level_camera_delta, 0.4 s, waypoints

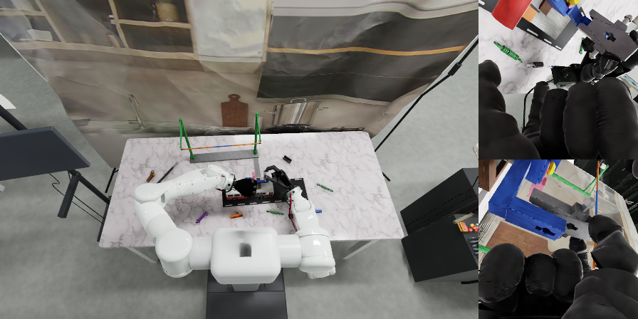R 115 1177 636, -91 -41 -4, 7 -4 -100, 19, tips 5 -147 196, -6 -162 186, -12 -132 120, 20 -127 119, 24 -145 107. L 51 1220 545, 30 95 -3, 95 -30 -3, 48, tips -25 128 213, -16 181 199, -15 134 118, 3 130 110, 11 131 104. Camera 1382, -2 85 52, 100 2 0

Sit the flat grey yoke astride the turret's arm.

R498502500500500499481t500500500i500500500r500500500 L500500501500500500502t500500500i500500500r500500500
